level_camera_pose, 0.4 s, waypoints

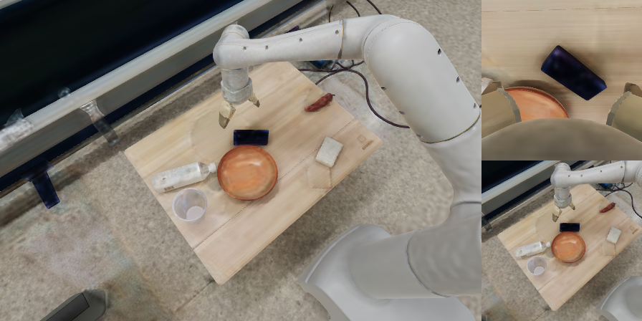R -4 782 569, 5 99 -14, 79 4 61, 133. Camera 900, 0 89 45, 100 0 0
R499696392505599486579504561133

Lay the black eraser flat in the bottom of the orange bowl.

R505698390505599488572505569116
